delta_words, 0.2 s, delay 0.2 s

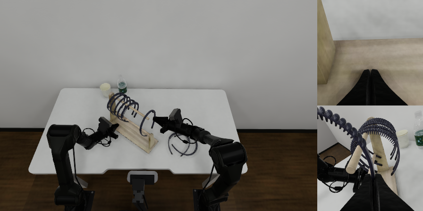R 1 769 448, -89 16 43, 45 41 79, 3. L -239 961 514, 53 45 71, 80 0 -60, 0. Camera 982, 2 82 57, 100 -2 0

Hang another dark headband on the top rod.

R left 23 down 40 away 22 tipnear 4 ccw 3 tipleft 3 close 3 L left 4 down 10 near 6 tipnear 2 ccw 1 tipleft 1
